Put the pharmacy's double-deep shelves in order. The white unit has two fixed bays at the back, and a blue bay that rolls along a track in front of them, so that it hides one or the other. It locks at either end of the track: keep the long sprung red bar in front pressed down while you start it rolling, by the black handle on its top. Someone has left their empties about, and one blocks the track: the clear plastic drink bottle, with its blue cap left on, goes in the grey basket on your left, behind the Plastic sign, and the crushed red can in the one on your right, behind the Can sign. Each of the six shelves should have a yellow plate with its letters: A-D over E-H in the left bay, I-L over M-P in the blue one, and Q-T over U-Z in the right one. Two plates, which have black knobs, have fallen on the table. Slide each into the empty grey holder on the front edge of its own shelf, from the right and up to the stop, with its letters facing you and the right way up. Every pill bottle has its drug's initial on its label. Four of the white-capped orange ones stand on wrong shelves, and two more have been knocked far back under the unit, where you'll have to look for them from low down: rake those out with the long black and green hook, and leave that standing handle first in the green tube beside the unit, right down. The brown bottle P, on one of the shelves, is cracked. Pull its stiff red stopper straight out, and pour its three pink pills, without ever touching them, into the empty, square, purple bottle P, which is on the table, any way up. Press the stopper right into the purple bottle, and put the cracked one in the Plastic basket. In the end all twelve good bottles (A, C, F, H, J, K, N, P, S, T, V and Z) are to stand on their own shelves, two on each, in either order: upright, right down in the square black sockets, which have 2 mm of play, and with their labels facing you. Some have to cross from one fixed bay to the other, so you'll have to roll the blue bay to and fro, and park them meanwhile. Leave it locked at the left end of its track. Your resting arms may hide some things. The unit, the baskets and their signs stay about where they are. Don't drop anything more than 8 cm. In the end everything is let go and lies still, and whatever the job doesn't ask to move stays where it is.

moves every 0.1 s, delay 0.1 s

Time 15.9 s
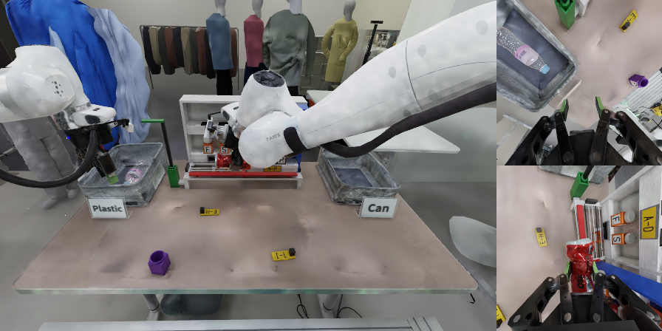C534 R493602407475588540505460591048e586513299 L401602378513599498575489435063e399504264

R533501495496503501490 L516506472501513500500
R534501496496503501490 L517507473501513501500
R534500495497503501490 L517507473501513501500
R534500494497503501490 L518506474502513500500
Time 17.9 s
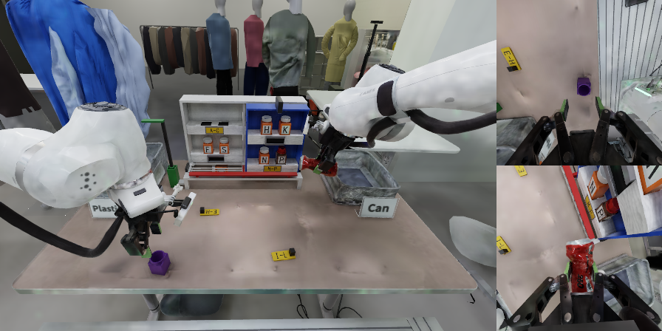C534 R565603403478594525530482594048e603504278 L445618334500600500497500400063e392509237

R532501503497503501490 L503501500
R532501505496503501490
R531501509496503501490
R530501512497503501490
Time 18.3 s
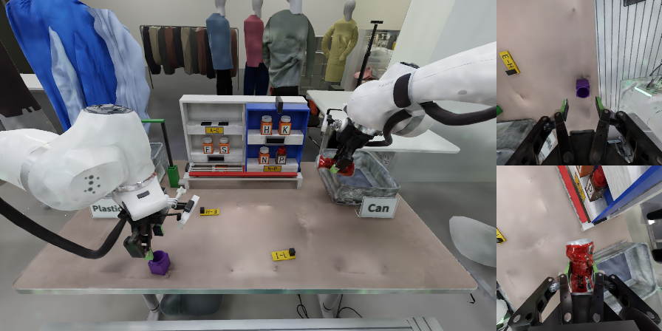C534 R579603405478595522535486593048e605504279 L446619334500600500495500400063e392508237

R529501512497503501490
R528501514497503502490
R527501518496503502490
R526502519496502501490
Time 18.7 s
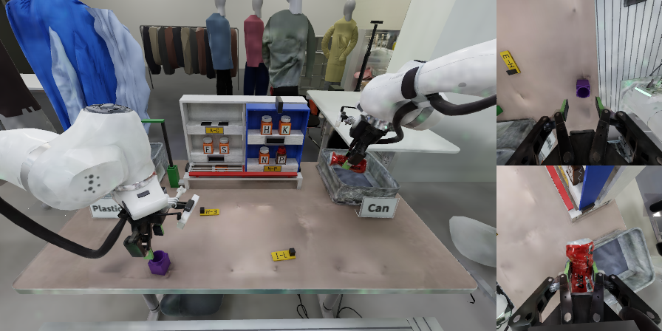C534 R592604411478596519540491591048e607505285 L446619334500600500496500400063e392508237

R525502520496502501490
R525500520497503501490
R526501520497503501490
R523508519497503501490
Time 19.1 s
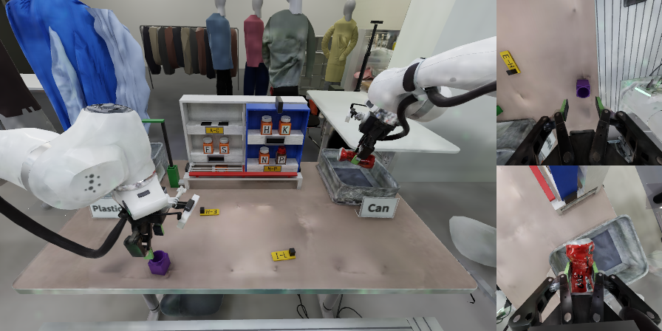C534 R604604420478596516544495590048e608508295 L446619334500600500496500400063e392508238

R521516519497503501490
R518517516497502501490
R510523510
R503528504
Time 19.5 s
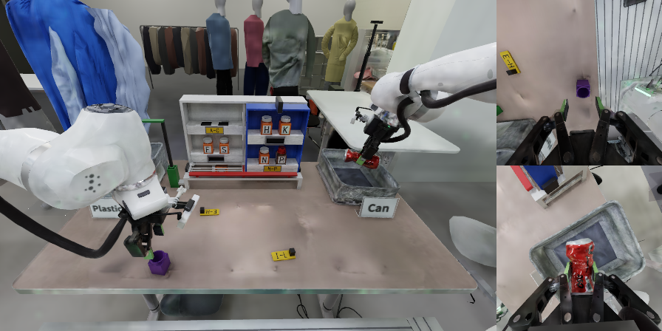C534 R613611427478597513547499588048e610513305 L446619334500600500496500400063e392508238

R501533502500501501490
R501530502
R500523501
R499519500
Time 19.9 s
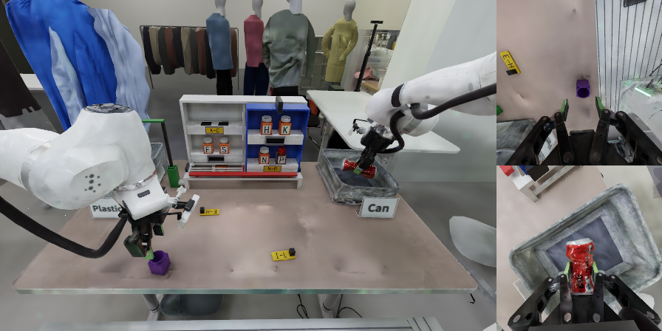C534 R614623428477597512548500588048e611516310 L446619334500600500496500400063e392508238

R499512500
R499510500
R498509500
R499511500
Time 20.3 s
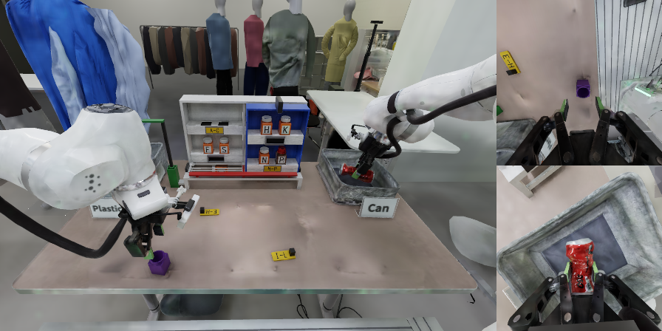C534 R614628428477597512548500588048e611517312 L446619334500600500496500400063e392508238

R499510500
R499507499
R499507499
R499508500
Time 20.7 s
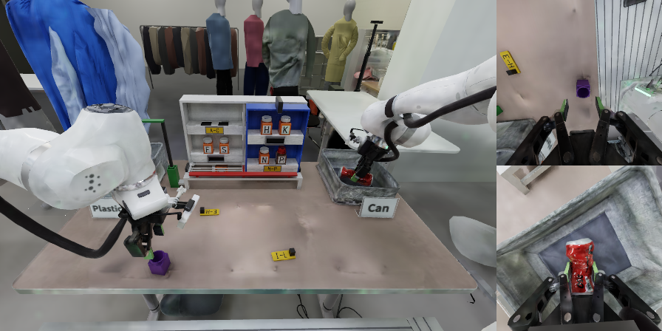C534 R614632428477597512548500588048e611518313 L446619334500600500496500400063e392508238

R499508500
R499504500
hold
hold
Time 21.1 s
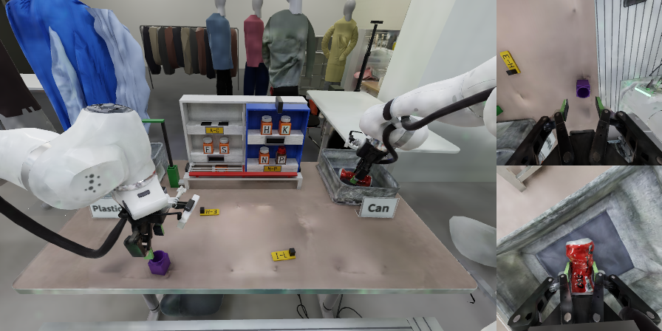C534 R614634428477597513548500588048e611519314 L446619334500600500496500400063e392508238

hold
R498500499
hold
hold
hold
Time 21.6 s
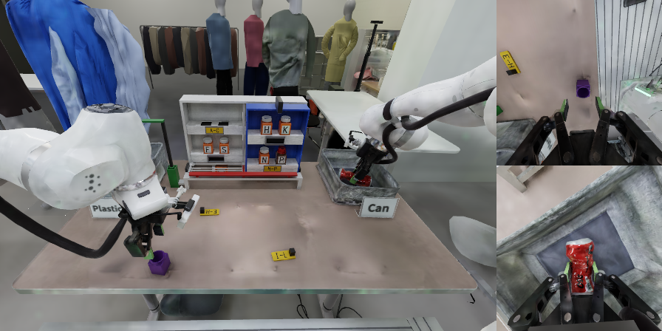C534 R613634428477596513548500588048e611519314 L446619334500600500496500400063e392508238

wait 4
R500500500500500500524
R501499500500500500524
R500499500500500500524
R500499500500500500517
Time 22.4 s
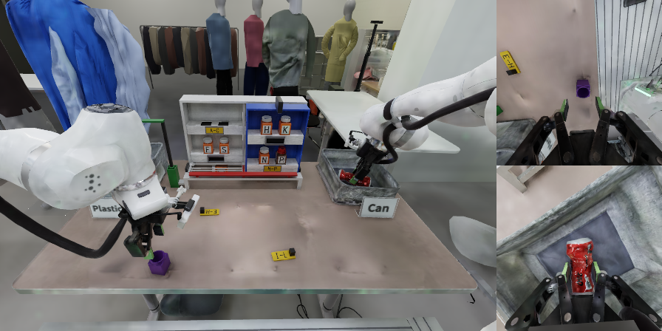C534 R613634428477596513548500588059e611519314 L446619334500600500496500400063e392508238

R500500500500500500508
hold
R500486500 L499511499500504500500
R500472500 L499522497500509500500
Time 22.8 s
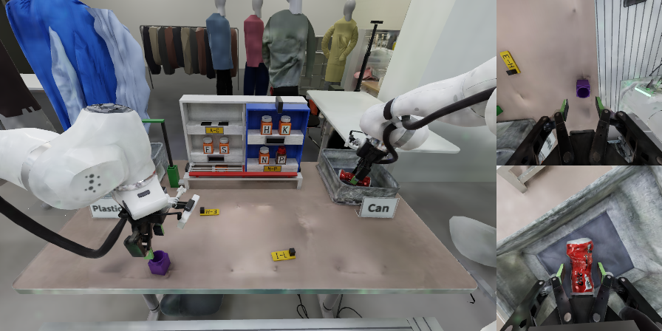C534 R613633428477596513548500588072e611518313 L446619334500600500495500400063e392508238

R500462499 L499527498501507500500
R501465498 L499523499501504500500
R500469499 L499518500
R499468499 L499518501
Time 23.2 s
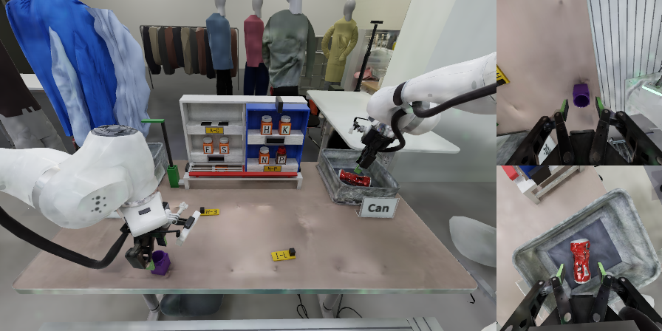C534 R613619428476596513548500588072e611515308 L446628333500600500486500401063e394507242

R494468495498502498464 L500514501
R490470491497503498464 L500509501
R483478486496505497467 L499504500501500500460
R480483483496507497477 L499502500501500500460
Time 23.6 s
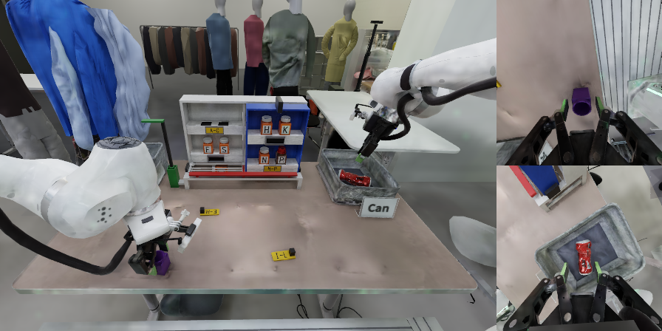C534 R610606425478597511551501586055e610512303 L446633333500600500486500401061e396505246

R476491480496507496487 L499501500500500500460
R474493479496507496500 L499500501500500500460
R475494479495507496500 L499500501500500500460
R476494480495507496500 L500500500500501500462
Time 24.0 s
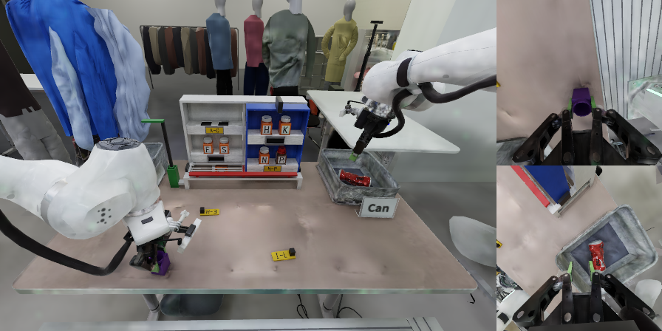C534 R599601417483598507559504580037e607509296 L446634333500600500487500401039e396506246

R476495479495507496500 L502487502500499500462
R475496479496508496500 L503474503500496500462
R476496478496508496500 L511470509500489500490
R476497478496507496500 L517477513500484500490
